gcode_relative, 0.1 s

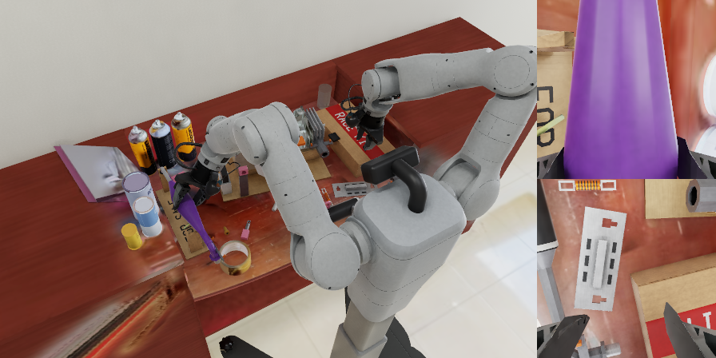R 347 -185 218, 14 -3 -99, 96 -24 14, 50. L 429 379 150, -7 63 -77, -2 77 63, 54. Camera -363 525 1178, 57 -31 -76, -48 -88 0

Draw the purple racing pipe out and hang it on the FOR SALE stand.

T1 G91 G1 X0.0 Y0.0 Z0.0 A0.0 B0.0 C0.0 S51.0
T2 G91 G1 X0.8 Y2.3 Z1.1 A1.0 B0.7 C-0.8 S12.8
